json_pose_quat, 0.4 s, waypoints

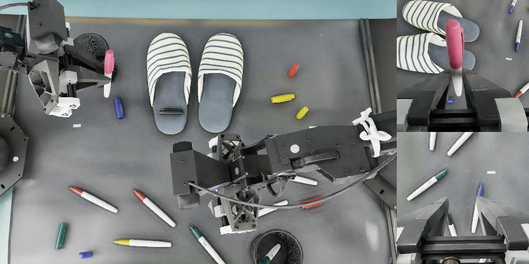R -89 -39 165, -12 39 -91, 99 13 -7, 32. L 100 148 235, 14 -73 -67, -97 -24 5, 10. Camera -159 -21 784, 28 1 -96, 2 -100 -1
{"right": {"position": [-0.089, -0.039, 0.165], "rotation": [0.181, -0.649, -0.731, -0.109], "gripper": 0.032}, "left": {"position": [0.100, 0.148, 0.235], "rotation": [0.269, 0.727, -0.554, 0.304], "gripper": 0.010}}

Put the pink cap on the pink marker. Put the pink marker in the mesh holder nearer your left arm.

{"right": {"position": [-0.066, -0.033, 0.103], "rotation": [-0.010, -0.704, -0.708, 0.051]}, "left": {"position": [0.224, 0.213, 0.193], "rotation": [0.141, 0.861, -0.391, 0.293], "gripper": 0.000}}
